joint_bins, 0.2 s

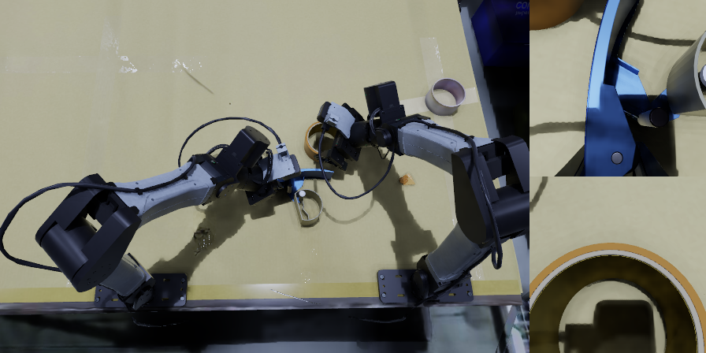R joints 16 103 52 -10 -35 -44, 341 -112 35, 23 66 -72, 94 -34 -1, 97. L joints -45 95 48 -10 16 23, 235 8 39, 16 -56 -81, -96 -29 1, 24. Camera -49 26 892, 33 1 -94, -1 -100 -2

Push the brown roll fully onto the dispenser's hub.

128 128 128 128 128 128 244 128 128 128 128 128 128 0
